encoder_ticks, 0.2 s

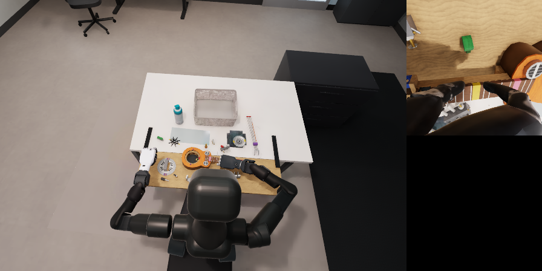R joints -54 -47 62 -2 -59 -26 -3, 422 -73 84, 23 22 -95, -1 98 22, 21, tips -17 95 167, -16 141 177, -33 104 137, -39 104 115, -53 104 115. L joints -7 51 -5 -30 44 25 -17, 422 342 177, 49 -41 -77, 83 -7 56, 7, tips 42 114 145, 40 153 143, 50 116 106, 63 116 91, 86 113 82. Camera -88 29 1286, 52 3 -86, 8 -100 2
1429,1510,2757,2028,1379,1758,2009,21,-17,95,167,-16,141,177,-33,104,137,-39,104,115,-53,104,115,1969,2624,1990,1708,2546,2338,1858,7,42,114,145,40,153,143,50,116,106,63,116,91,86,113,82

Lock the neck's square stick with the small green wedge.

1286,1526,2937,2073,1438,1753,2000,20,-17,95,167,-16,141,177,-33,104,137,-39,104,115,-53,104,115,1982,2559,2046,1692,2589,2322,1806,5,42,114,145,40,153,143,50,116,106,63,116,91,86,113,82
